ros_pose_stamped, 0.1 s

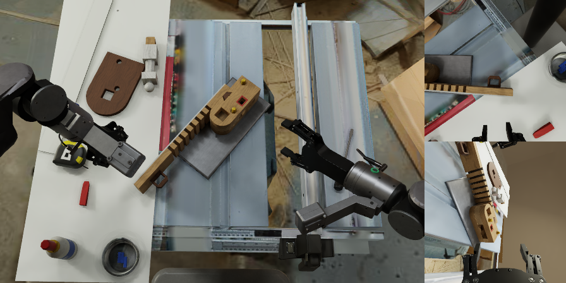R 439 -113 154, 61 70 -37, 42 10 90, 69. L 423 227 102, -3 -28 -96, -82 55 -14, 33. Camera 172 32 909, 33 0 -95, 1 -100 0
right_pose: {position: {x: 0.4386, y: -0.1129, z: 0.1539}, orientation: {x: 0.387, y: 0.731, z: 0.547, w: 0.130}}
right_gripper: {position: 0.0694}
left_pose: {position: {x: 0.4232, y: 0.2272, z: 0.1024}, orientation: {x: 0.459, y: -0.877, z: 0.120, w: 0.080}}
left_gripper: {position: 0.0332}

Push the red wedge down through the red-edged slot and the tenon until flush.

right_pose: {position: {x: 0.4387, y: -0.1130, z: 0.1538}, orientation: {x: 0.387, y: 0.731, z: 0.547, w: 0.130}}
right_gripper: {position: 0.0704}
left_pose: {position: {x: 0.4156, y: 0.2418, z: 0.1020}, orientation: {x: 0.388, y: -0.912, z: 0.106, w: 0.076}}
left_gripper: {position: 0.0341}
